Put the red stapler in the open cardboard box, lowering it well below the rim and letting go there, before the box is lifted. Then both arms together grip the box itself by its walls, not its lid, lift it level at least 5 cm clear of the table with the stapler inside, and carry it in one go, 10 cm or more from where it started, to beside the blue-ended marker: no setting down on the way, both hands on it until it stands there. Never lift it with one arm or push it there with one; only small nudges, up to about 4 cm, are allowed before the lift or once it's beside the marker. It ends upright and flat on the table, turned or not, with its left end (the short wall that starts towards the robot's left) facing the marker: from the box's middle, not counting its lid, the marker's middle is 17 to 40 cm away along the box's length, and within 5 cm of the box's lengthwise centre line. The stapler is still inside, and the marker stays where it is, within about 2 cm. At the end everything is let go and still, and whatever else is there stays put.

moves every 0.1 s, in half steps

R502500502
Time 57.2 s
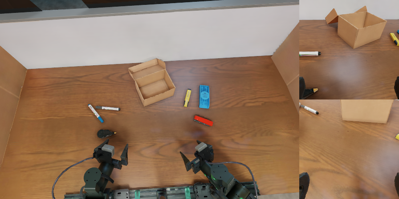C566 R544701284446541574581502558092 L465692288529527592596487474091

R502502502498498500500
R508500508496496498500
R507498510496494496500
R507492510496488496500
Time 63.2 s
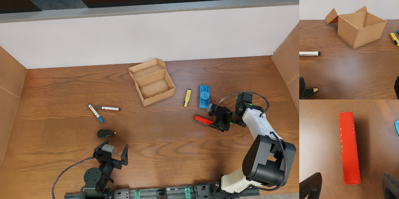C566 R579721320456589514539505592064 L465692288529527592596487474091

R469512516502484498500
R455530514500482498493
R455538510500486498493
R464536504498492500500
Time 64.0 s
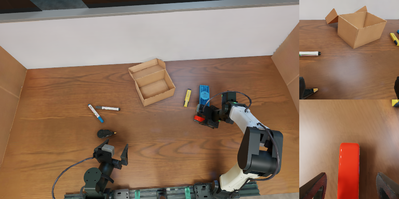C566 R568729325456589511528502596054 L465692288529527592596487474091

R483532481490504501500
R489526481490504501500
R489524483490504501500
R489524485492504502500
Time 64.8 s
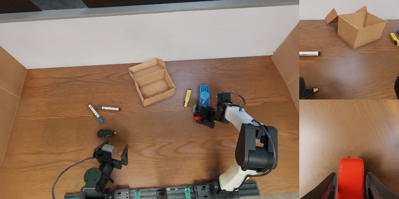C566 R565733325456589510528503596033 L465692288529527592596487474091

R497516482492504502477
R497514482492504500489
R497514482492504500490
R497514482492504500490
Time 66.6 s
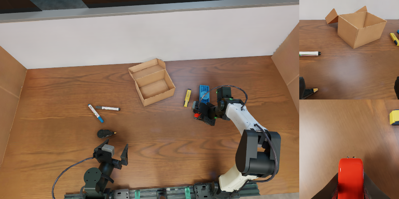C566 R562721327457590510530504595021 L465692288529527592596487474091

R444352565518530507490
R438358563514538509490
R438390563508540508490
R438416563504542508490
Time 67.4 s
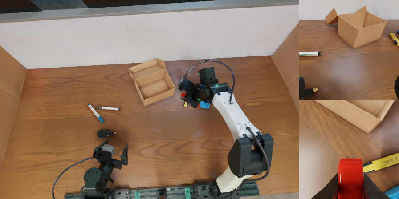C566 R542700344459588526556502583021 L465692288529527592596487474091

R457470556506532506490
R455468558508534506490
R453468561506534506490
R440466571508536506490
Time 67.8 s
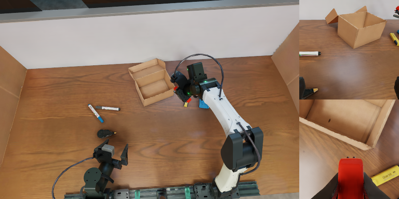C566 R533699353462587532566501575021 L465692288529527592596487474091

R457470552508530506490
R459472552506532506490
R455470560506534506490
R453470559506532506490
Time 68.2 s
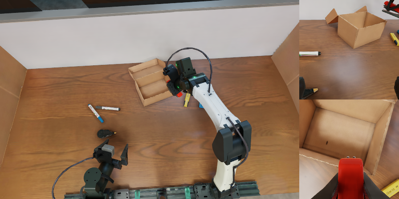C566 R524697361465586538575501566021 L465692288529527592596487474091

R447474555506534506490
R447474559506536506490
R446478565508536506490
R451486561508534506490
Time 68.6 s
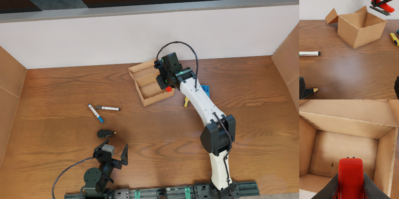C566 R514697369469585543583503555021 L465692288529527592596487474091

R472488544506526504490
R482494539506522504490
R486492537506520502490
R484492537508518502490
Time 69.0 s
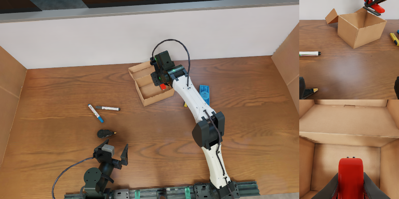C566 R510699373472585545588503548021 L465692288529527592596487474091

R486500529508514502490
R493502520506510502490
R497496520508510504490
R497494520508508504490
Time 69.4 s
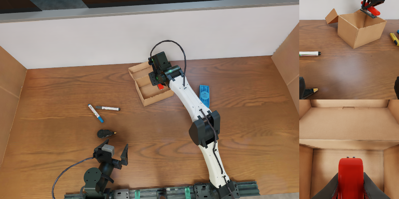C566 R508702376473584547590503544021 L465692288529527592596487474091

R499496516506508502490
R501506510504506500490
R501508512504506500490
R504506508
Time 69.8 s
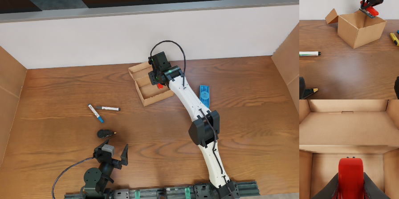C566 R507703377473583549590504543021 L465692288529527592596487474091

R504506504
R504506502
R504502504
R504502504
R504502504
R504500504
R504500504
R504500504
R504502504
R504502504
R504500504
R504500504
R504500504
R504500504
R504500504
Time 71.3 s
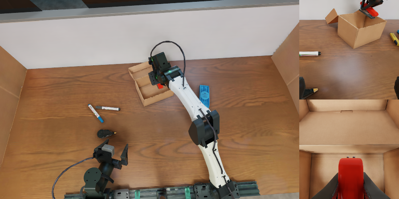C566 R507704377474583549590503543021 L465692288529527592596487474091

R504500504
hold
hold
hold
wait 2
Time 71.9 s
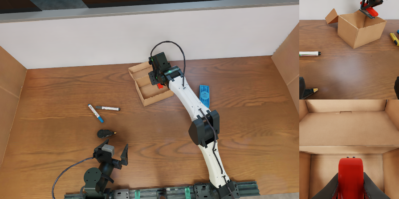C566 R508704378474583550591503542021 L465692288529527592596487474091

hold
hold
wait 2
R498520498498498500490
R494542496494498498490
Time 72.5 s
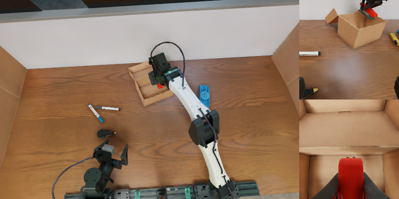C566 R508705378475583550591503541021 L465692288529527592596487474091

R493566490488498493490
R487580489486498493490
R486576491488498493490
R484570499490500495490
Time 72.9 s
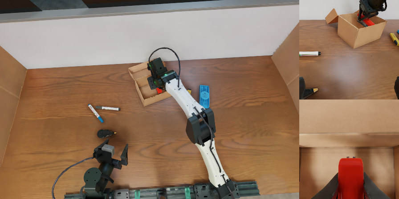C566 R507718376478587543591503542021 L465692288529527592596487474091

R483560509
R485534513
R489524511502500502490
R489512511502498502490
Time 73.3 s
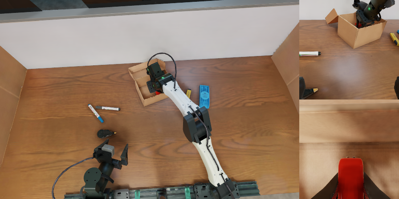C566 R506728376479589540591502541021 L465692288529527592596487474091

R492514508
R494524504498498500490
R494522502
R496520500
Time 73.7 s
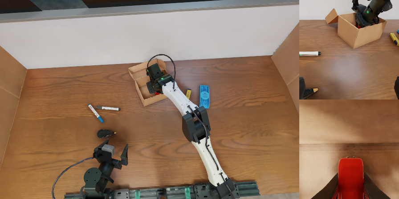C566 R506732377480590540591502541021 L465692288529527592596487474091

R496516500
R496516496498498500490
R500520492
R501524490494498498490
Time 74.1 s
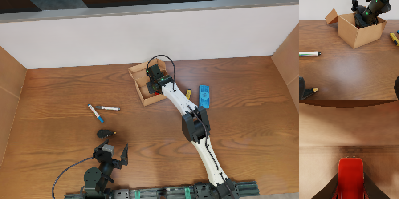C566 R505733377479589541591502541021 L465692288529527592596487474091

R501524490494498498490
R501524490494498498490
R501524490494498498490
R501524490494498498490
R501524490
R501524490
R501524490
R501522490
R501522490
R501522490
R501522490
R501522490
R501522490
R501522490
R501522490
R501522490
R500500498500500500523 L502500504498498500500
R502478506504500502523 L501498510496498502500
R500470508504500504515 L503494520494494502500
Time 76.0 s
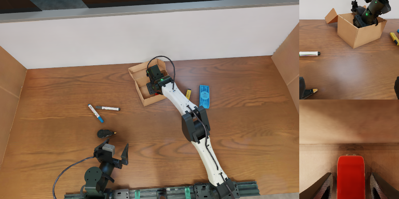C566 R506734377480589540591502541042 L465693289529528592596487474091

R497464510506500504500 L504488528492492502500
R500448508508500504500 L506482538490488499500
R500432508510500507500 L502482544488484499500
R502408502510500507500 L501488550484480499494
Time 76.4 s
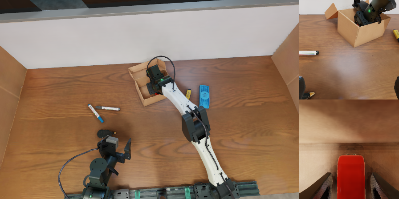C566 R506734377480590540591502541042 L468692295526535590596486477090

R504384496512500509500 L503488554484480501494
R508356498515500511500 L503484554486480499493
R504358508519500511500 L498482536494484500500
R503338514523500513500 L500482536496484498500
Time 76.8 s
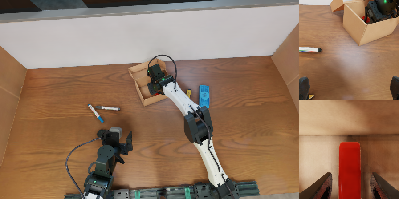C566 R507728374480590539591502541042 L469693301519544588598486485082

R505340512523500513500 L502480536496486498500
R524338507521500513500 L507482548488484499500
R520358507519500513500 L504484536494488500500
R528354506519498513500 L508486540490488499500
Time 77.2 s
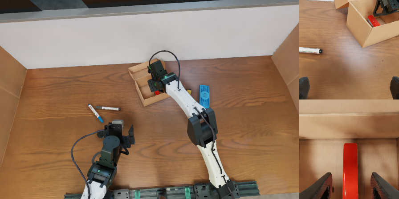C566 R508718373478588543591503542042 L470693307514551585599486492082

R536362506517500511500 L506492534490488499500
R562368505516500509506 L511484549488486499493
R578370504514500509506 L513492553484482501493
R580378502512500507500 L513490555484482501500
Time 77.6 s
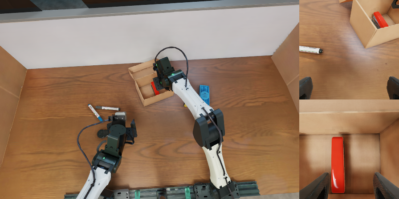C566 R516711372478588542591503541047 L472694314509559580599488498076

R584398505510498507500 L515490563482480499495
R582418505508498504500 L514492573480478499495
R562450509506496502505 L520496581480476501494
R541468518508496502505 L522498581480476501500
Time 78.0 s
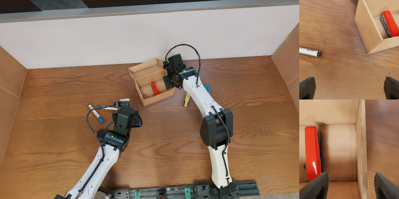C566 R528710372480590539592503540051 L475695326500570571599490509069

R515466521510496503500 L520498577480476501494
R501470520510496505500 L518496575482476501500
R501468520510498505500 L518496571484478499495
R501462520512498505500 L518498569484478499500
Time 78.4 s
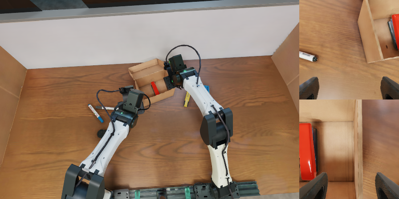C566 R529712373481590538591502541052 L477695337492579560598494521062

R501454520512498507500 L516502565484480501495
R501450520514498507500 L517502563486480501500
R501450518512498507500 L513504557486482501500
R501452518512500507500 L513504555488482501500
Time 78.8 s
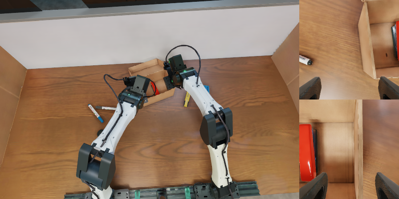C566 R528712373480590538591502541052 L480696345487585551596497528059

R501452516512500507500 L511504553490484501495
R503452516512500507500 L509506551490484501495
R503452516512500505500 L505514546490486501500
R503452516512500505500 L504522544494486500500
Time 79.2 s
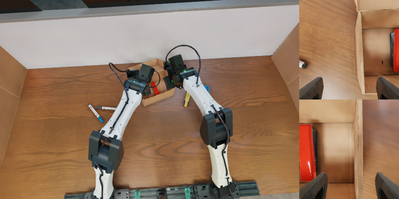C566 R528712373480590538591502541052 L482697354484589543594500534054

R503452516512500505500 L500522532496490500500
R503452516512500505500 L495524524498492500500
R503452516512500505500 L493524522498494502500
R503452516512500505500 L491524522
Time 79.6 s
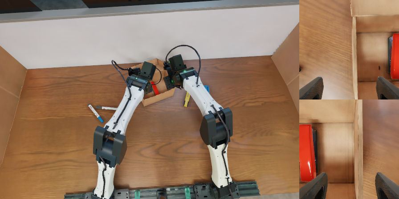C566 R528712373480590538591502541052 L484699357484589542593500536054

R503452516510500507500 L489526519
R503454516510500505500 L485526517498494502500
R503458512510500505500 L487520515
R502468506506500504500 L489520517
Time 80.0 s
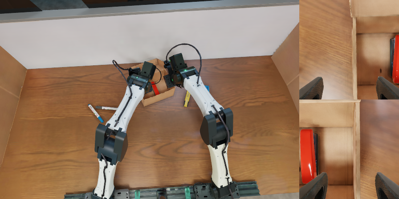C566 R528710374479589540591502542052 L483702359483590541593501536054

R502470506506500504500 L489520517
R502470506506500504500 L489520517
R504470506506500504500 L489516515
R504470506506500502500 L489512513
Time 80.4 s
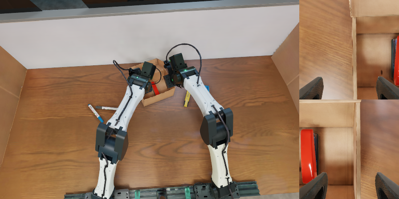C566 R528710374479589540591502542052 L483703359483590541593501536054

R504470506506500502500 L491508514
R504470506506500502500 L491508514
R504470506506500502500 L491508512
R504470506506500504500 L489512511
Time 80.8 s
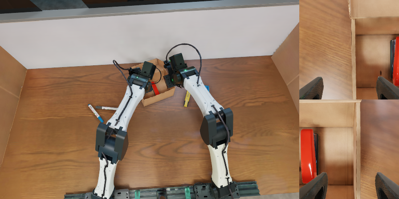C566 R528710374479589540591502542052 L483703360483590541593501536054

R504470506506500504500 L489512511
R502472504506500502500 L489512509
R500472504506500502500 L489512509
R498472504506500502500 L489512509
R498472504506500502500 L489512509
R498472504506500502500 L489512509
R498472504506500502500 L489512509
R498472504506500502500 L489512509
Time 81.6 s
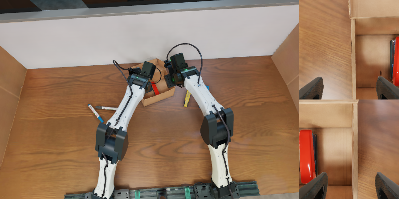C566 R529710375479589541591502542052 L483703360483590541593501537054

R498472502 L489512509
R498476502 L491510510
R498482502 L494504508
R498490500 L498500504
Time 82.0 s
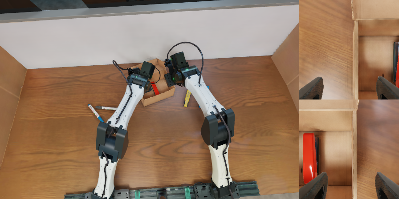C566 R529707375478588542591502542052 L482705360482590540593501538054

R500494498 L498496502
R500496498 L498498502
R500496498
R500496498
R500496498
R500496498
R500496498
R499508510 L499508510
R499520522 L501516518
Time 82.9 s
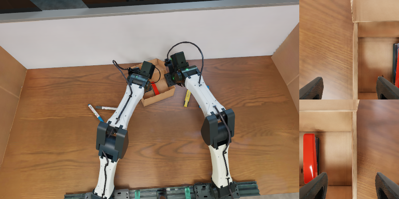C566 R529706376478587543591502542052 L482705362482589541592501538054

R496538532502502502500 L498538528500500498495
R496564536 L496552530500500498495
R499590520490502497500 L495544520
R499598512486500497494 L498540508496502500500
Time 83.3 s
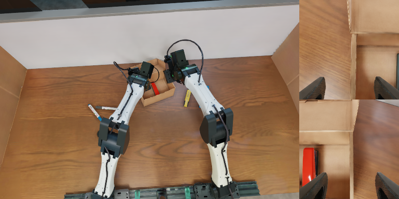C566 R528706381477585548591502542051 L481712366482589542592500540050

R497588510488500497494 L500534504
R497580510490500497500 L500536502494504500500
R497576510490500497500 L496544494490504501500
R500574506490500497500 L496546492490504501500
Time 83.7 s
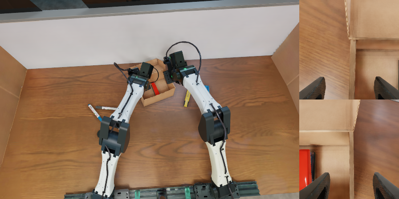C566 R527710382477585547591502542047 L481715368482589542591500540050

R500570506490500497500 L498538492492504502500
R500570504490500497500 L498534492492504502495
R500572504490500497500 L499538490490504501495
R500572504490500497500 L497542490490504501500
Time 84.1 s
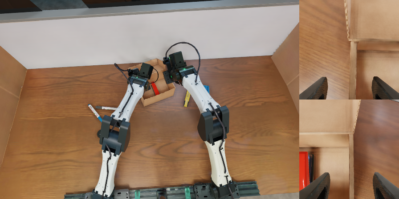C566 R527712383477585547591502542047 L480717368481589542591500541046

R500570502490500497500 L496536492492504502500
R500566502490500497460 L499528490492506500460
R500562500490500497460 L501526488492506502460
R502560500490500497478 L501526486492506502478
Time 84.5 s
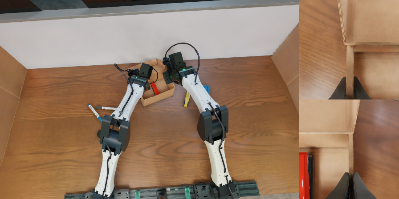C566 R526713384476585547591502542006 L480718369482589542592500540005

R502560498490502497495 L499524486492504502495
R504560498490502495500 L499526484492502502500
R504560498490502495500 L499526484492502502500
R504560498490502495496 L499524484492502502496
R504560498490502495496 L499524484492502502496
R504560498490502495496 L499524484492502502496
R504558498490502495496 L499526484492502502496
